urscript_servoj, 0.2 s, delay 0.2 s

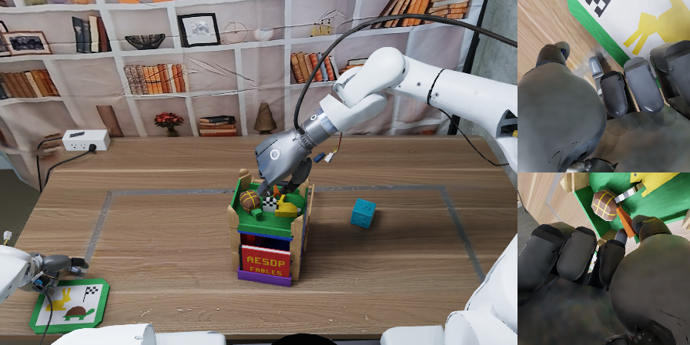R joints 43 -43 -98 -90 -43 60 -2, 482 -9 280, 35 1 -94, 3 -100 0, 12, tips -55 -154 228, -55 -174 228, -28 -136 138, -7 -141 132, 7 -152 120. L joints 72 67 -4 -97 -38 47 -5, 471 486 37, 20 -69 -70, 16 72 -67, 31, tips -65 147 221, -64 187 220, -32 148 126, -15 158 120, 5 162 111. Camera -182 47 963, 73 -2 -68, -4 -100 -1
servoj([0.7498, -0.7564, -1.7178, -1.5685, -0.7485, 1.0454, -0.0289]) # right
rq_move(224) # right
set_thumb([-0.055, -0.154, 0.228]) # right
set_index([-0.055, -0.174, 0.228]) # right
set_middle([-0.028, -0.136, 0.138]) # right
set_ring([-0.007, -0.141, 0.132]) # right
set_little([0.007, -0.152, 0.120]) # right
servoj([1.2537, 1.1652, -0.0709, -1.6951, -0.6583, 0.8271, -0.0861]) # left
rq_move(173) # left
set_thumb([-0.065, 0.147, 0.221]) # left
set_index([-0.064, 0.187, 0.220]) # left
set_middle([-0.032, 0.148, 0.126]) # left
set_ring([-0.015, 0.158, 0.120]) # left
set_little([0.005, 0.162, 0.111]) # left

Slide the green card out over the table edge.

servoj([0.7134, -0.7519, -1.7214, -1.5819, -0.7731, 0.9999, -0.0342]) # right
rq_move(238) # right
set_thumb([-0.055, -0.153, 0.228]) # right
rq_move(166) # left
set_index([-0.064, 0.186, 0.220]) # left
set_middle([-0.032, 0.148, 0.125]) # left
